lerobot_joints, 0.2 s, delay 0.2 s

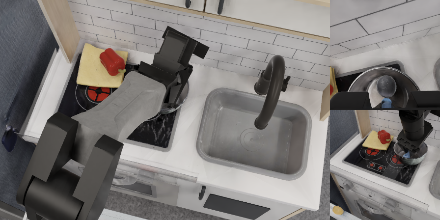R joints -13 110 71 -21 -8 4, 418 -65 96, 51 3 -86, -21 -96 -16, 14. Camera 52 -166 937, 37 9 -93, 24 -97 0
{"j1.pos": -12.6, "j2.pos": 110.3, "j3.pos": 71.4, "j4.pos": -21.3, "j5.pos": -8.2, "j6.pos": 4.2, "grip.pos": 19}

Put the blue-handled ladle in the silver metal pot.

{"j1.pos": -11.9, "j2.pos": 110.2, "j3.pos": 71.1, "j4.pos": -21.7, "j5.pos": -7.1, "j6.pos": 4.4, "grip.pos": 0}
